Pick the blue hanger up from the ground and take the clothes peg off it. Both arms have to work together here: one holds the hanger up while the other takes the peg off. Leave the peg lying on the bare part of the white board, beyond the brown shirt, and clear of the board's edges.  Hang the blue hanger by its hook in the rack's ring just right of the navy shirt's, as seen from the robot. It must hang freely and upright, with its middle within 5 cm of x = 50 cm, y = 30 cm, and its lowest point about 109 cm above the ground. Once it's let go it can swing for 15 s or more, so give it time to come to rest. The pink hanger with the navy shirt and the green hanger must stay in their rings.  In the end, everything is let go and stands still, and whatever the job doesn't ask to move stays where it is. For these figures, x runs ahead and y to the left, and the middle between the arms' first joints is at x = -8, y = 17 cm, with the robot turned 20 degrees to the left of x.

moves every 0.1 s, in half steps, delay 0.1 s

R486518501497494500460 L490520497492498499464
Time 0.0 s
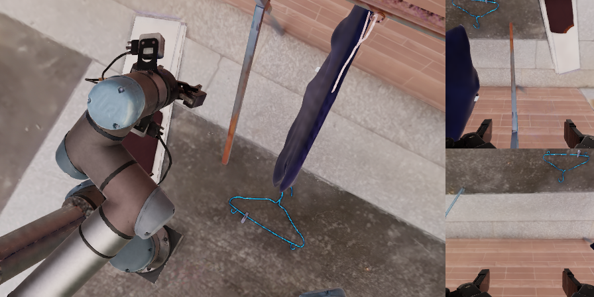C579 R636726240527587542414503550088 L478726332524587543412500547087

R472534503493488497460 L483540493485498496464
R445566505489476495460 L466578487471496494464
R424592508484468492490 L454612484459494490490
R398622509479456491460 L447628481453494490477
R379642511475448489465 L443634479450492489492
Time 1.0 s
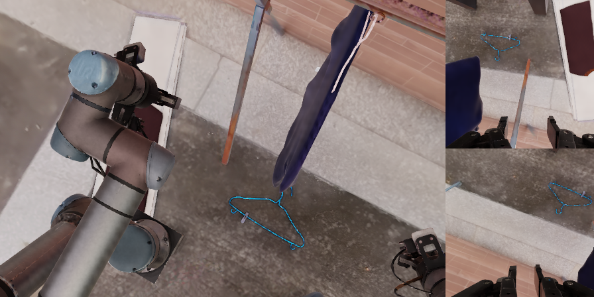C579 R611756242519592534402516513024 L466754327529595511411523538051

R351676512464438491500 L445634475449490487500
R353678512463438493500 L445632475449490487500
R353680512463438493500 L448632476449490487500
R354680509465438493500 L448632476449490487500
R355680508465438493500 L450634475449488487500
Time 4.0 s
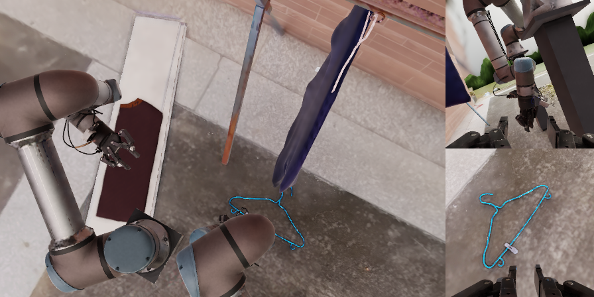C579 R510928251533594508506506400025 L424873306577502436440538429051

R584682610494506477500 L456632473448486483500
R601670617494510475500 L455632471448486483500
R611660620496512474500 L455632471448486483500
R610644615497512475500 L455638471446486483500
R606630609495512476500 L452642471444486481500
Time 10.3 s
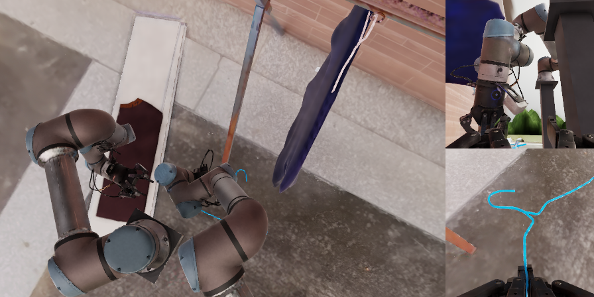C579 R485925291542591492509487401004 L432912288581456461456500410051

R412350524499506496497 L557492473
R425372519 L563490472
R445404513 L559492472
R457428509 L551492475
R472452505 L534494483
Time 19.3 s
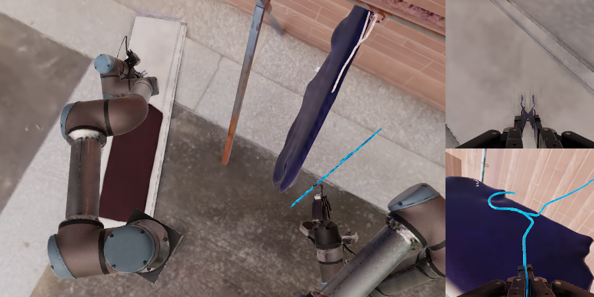C579 R570817284479474594548582533004 L407975421525595518559500419017

R489272508505488479497 L503520500
R485272511508488480497 L503510500
R484272512509488479497 L503506500
R485272513515488479497 L503502500
R486272515519486479497
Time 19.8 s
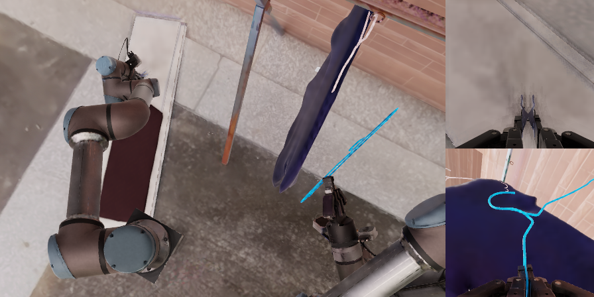C579 R570786286471474592553576538004 L407977421524595518559500419017

R490272517526488481497
R492270520530488483497
R500270524534490485497
R508268529539490489497
R518268532541492492497
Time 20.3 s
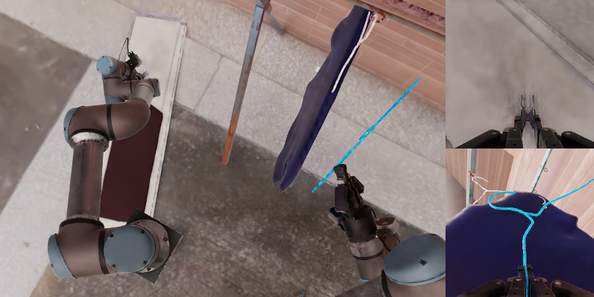C579 R569750290463464586557564552004 L407977421525595518558500419017

R525270534545494494497
R533270538546494499497
R536272540547496500497
R533288543538498502497
R532304544530498503497
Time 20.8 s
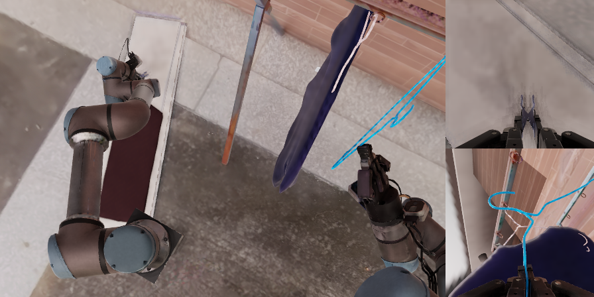C579 R574719295460448575557550565004 L407978420525595517558500419017

R525336541518498502497 L500498503
R520362538511498502497 L500498503
R513398528506500501497
R508426521
R504452512
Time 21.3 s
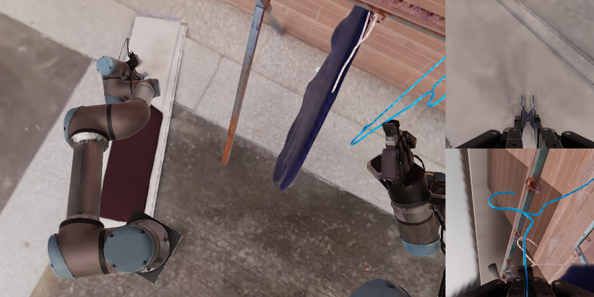C579 R578696301460440570556545570004 L407978421525595518558500419017

R500470507
R500484503
R497490500
R497494500
R497496500
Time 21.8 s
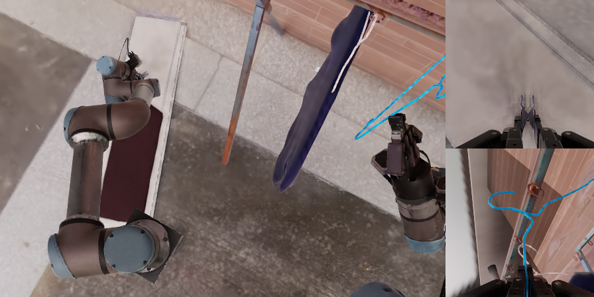C579 R579692303461440570556544570004 L407977421525595518558500419017

R497496500
hold
hold
hold
hold
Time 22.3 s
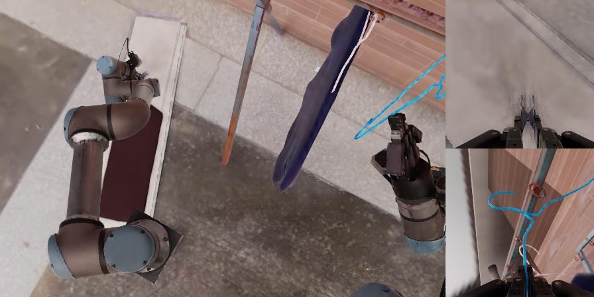C579 R578691303460440569556544570004 L407977421524595518558500419017

hold
R509506513 L500506500
R518510524503500500497 L500512500
R527514537 L500516500
R533518545502500503497 L501522494
R533520545 L501520494
R532522541 L501516494
R530524538 L501514494
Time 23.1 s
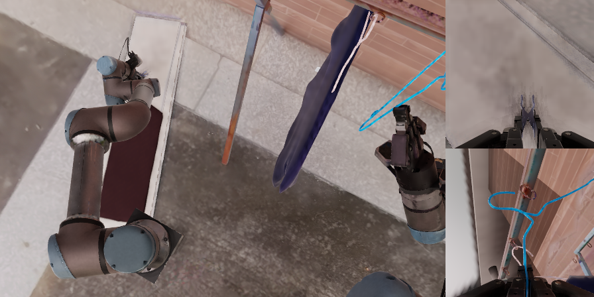C579 R582693308461439569556544571004 L407979422524595518558500419017

R527526535 L501512494
R525526531 L501510494
R522526531 L501508494
R516520523 L501508494
R512514516 L501506494
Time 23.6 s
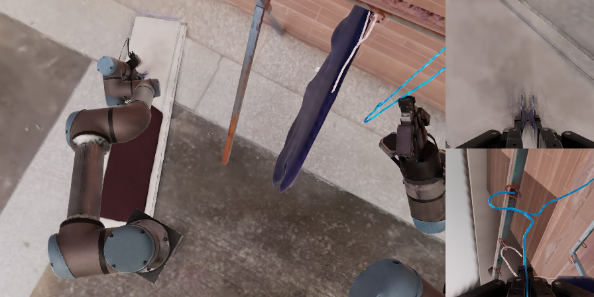C579 R586696313461438569555544571004 L407980422524595518558500419017

R507510510 L501506494
R505508506 L501504494
R502506503
R502504503
R501504502
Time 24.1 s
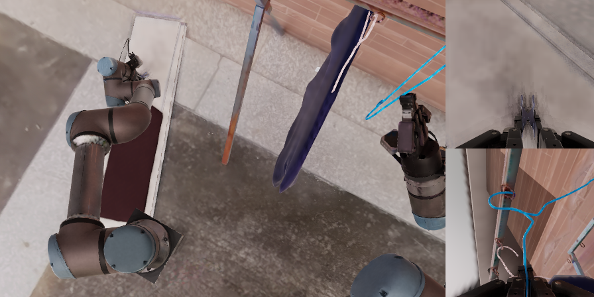C579 R586697314461438569555544571004 L407980421524595518558500419017

hold
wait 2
L501498504
L499496506
L499496506
R501502494491498504497 L499496506500500500533
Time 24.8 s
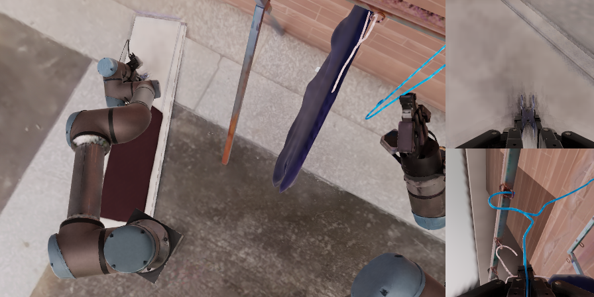C579 R587698314461439569555544571004 L407981420525595518558500419017

R501504487483494510497 L500498503500500500533
R493498470465490520497 L500498503500500500533
R488492452451486528497 L500498500500500500533
R484484437440484533497 L500496500500500500526
R483478428433482536497 L500492500500500500510
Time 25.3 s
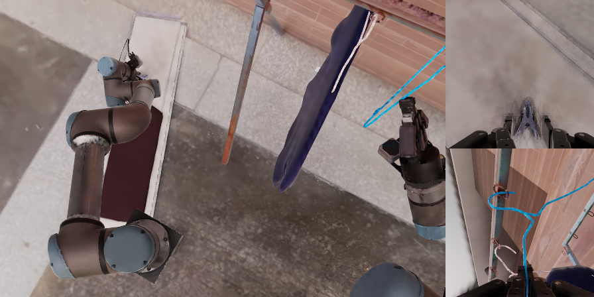C579 R586698311463445574549556567004 L407980421525595518558500419045

R488476429435482532497 L500460500
R493476436438482527497 L499430498
R496482451451484521497 L499400498
R501486464462486515497 L499376498
R501490477475490510497 L500384497
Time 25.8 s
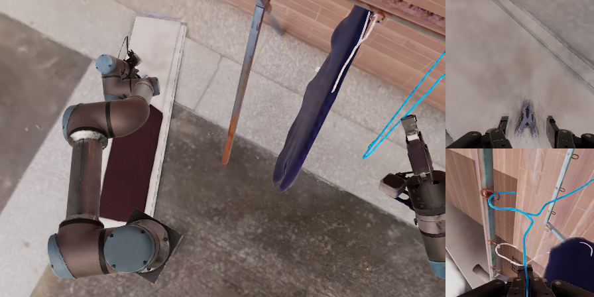C579 R585694302462465586534581548004 L407973421525595518558500419050

R502494486485494506497 L500396497
R501496492492496503497 L499426496
R501496494 L499454496
R500496497 L500474497
L499488498
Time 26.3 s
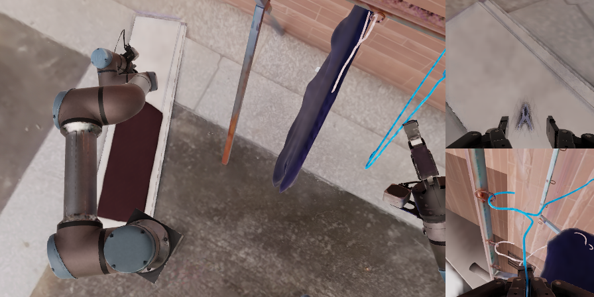C579 R585694300460471587529586542004 L407960421525595518558500419050

L499494498
hold
hold
hold
hold
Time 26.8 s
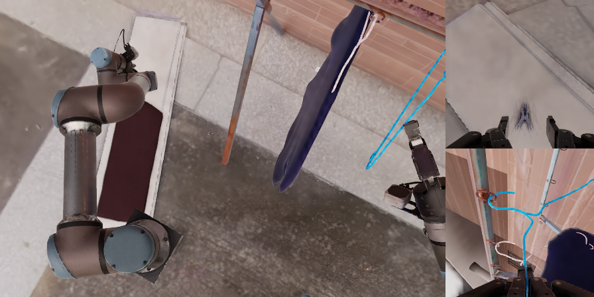C579 R585693300460471587529586542004 L407958421525595518558500419050

hold
R500502500500502500540
R500502500500502500540
R502502496500502500540
R503502490500504500540
R512500462500510500530 L500504497
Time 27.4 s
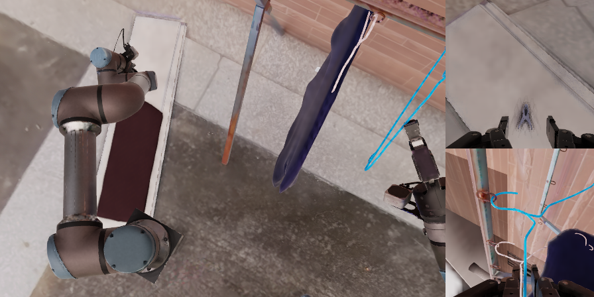C579 R585693300461471587529586542024 L407958421524595518558500419050

R522500435500518500514 L502504496
R519500400500524500500 L500504497
R512502373500528500500
R496502355500528500500
R485504346500528500500
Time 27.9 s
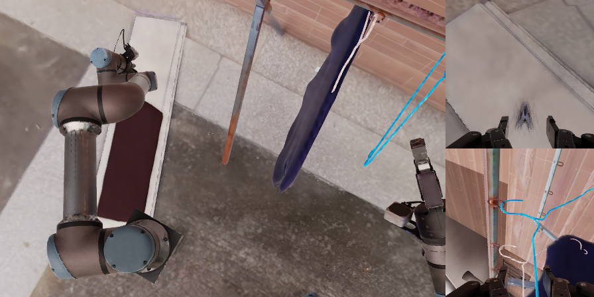C579 R587693289469471590533586539046 L407958421525595518558500419050

R479506358500524500500
R477506376500520500500
R483510411497516500500
R489512437497512500500
R492510451497508500500
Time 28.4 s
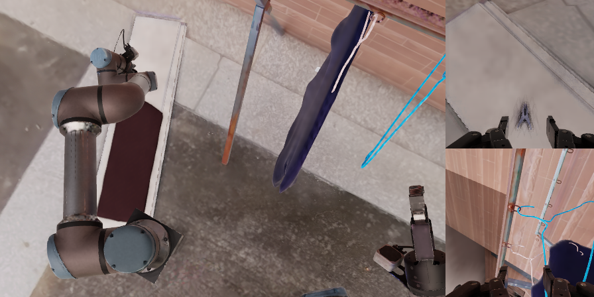C579 R585692268480469593537585536046 L407959421525595517558500419050

R498510470497506500500
R499506481
R500504490
R500502497
hold
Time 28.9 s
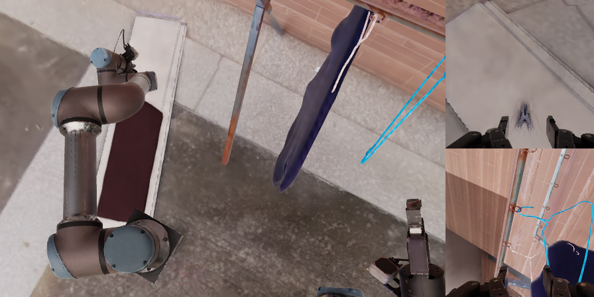C579 R584693264483470594538586534046 L407959421525595517558500419050

hold
hold
hold
hold
hold
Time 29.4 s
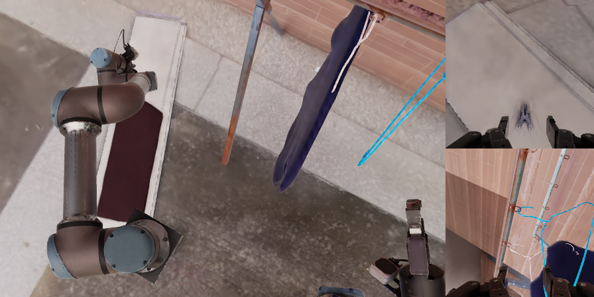C579 R584693264483470594539586534046 L407959421525595517558500419050

hold
hold
hold
hold
hold
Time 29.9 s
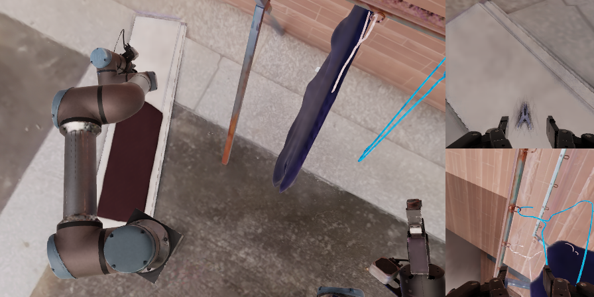C579 R584693264483470594539586534046 L407959421525595517558500419050

hold
hold
hold
hold
hold
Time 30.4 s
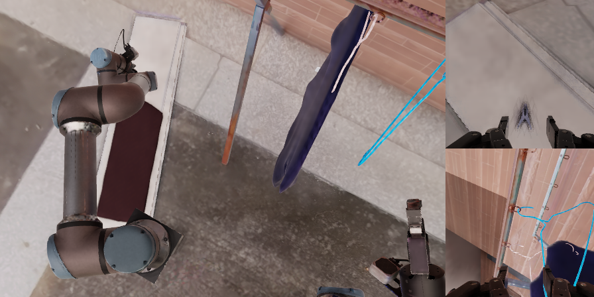C579 R584693264483470594538586534046 L407959421525595518558500419050

hold
hold
hold
hold
hold
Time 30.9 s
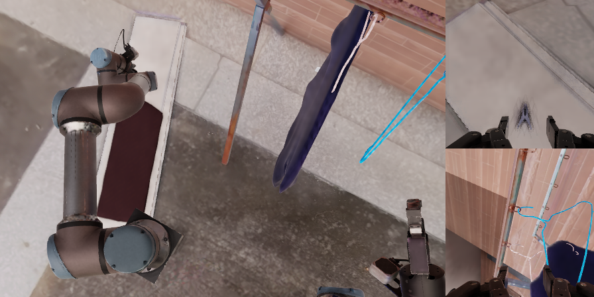C579 R584693264483470594538586534046 L407959421525595518558500419050

hold
hold
hold
hold
hold
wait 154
done
